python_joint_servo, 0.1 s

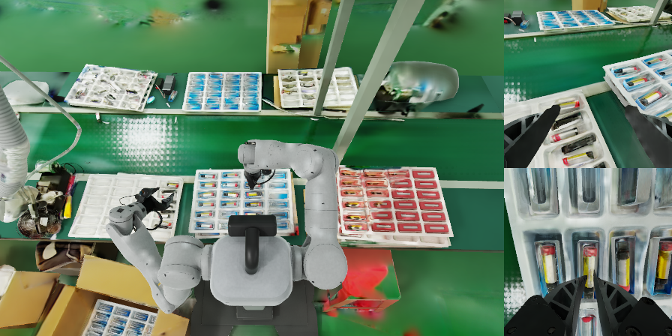R joints 22 -89 -51 -81 -96 -39 -33, 422 4 97, -1 1 -100, -100 4 1, 13. L joints 105 -75 -140 -112 16 37 -83, 355 395 148, 73 -34 -59, -38 -92 6, 82. Camera -145 -16 1280, 48 2 -88, 1 -100 -2
right.servo_j([0.382, -1.562, -0.898, -1.416, -1.679, -0.676, -0.568])
right.gripper.move(0.013)
left.servo_j([1.828, -1.306, -2.443, -1.946, 0.273, 0.644, -1.442])
left.gripper.move(0.082)

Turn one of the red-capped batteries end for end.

right.servo_j([0.378, -1.574, -0.914, -1.412, -1.668, -0.667, -0.558])
right.gripper.move(0.008)
